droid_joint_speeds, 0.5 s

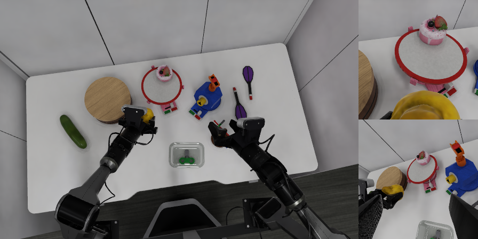R joints 33 58 -58 -7 36 42, 280 -160 358, 77 39 -51, 11 -86 -50, 74. L joints -30 98 -58 14 7 -21, 401 92 142, 63 -33 -71, -39 -92 8, 64. Camera 65 2 1257, 27 -3 -96, -13 -99 0

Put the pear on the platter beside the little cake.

[0.00, 0.00, 0.00, 0.00, 0.00, 0.00, 0.24, -0.13, 0.36, -0.70, 0.32, 0.36, -0.35, 0.46]
